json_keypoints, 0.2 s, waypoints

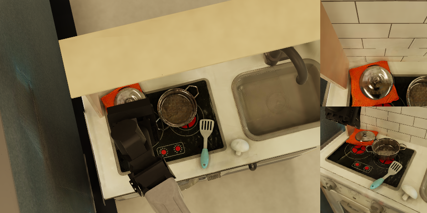R 405 100 99, 75 0 -66, 0 -100 0, 51. Camera 191 89 1438, 18 -4 -98, -24 -97 0
{"arm": {"points": [315.3, 99.6, 178.2, 405.3, 135.2, 98.9, 405.3, 64.1, 98.8]}}

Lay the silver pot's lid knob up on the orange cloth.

{"arm": {"points": [313.3, 98.8, 178.4, 403.5, 134.0, 99.0, 403.1, 62.0, 99.2]}}
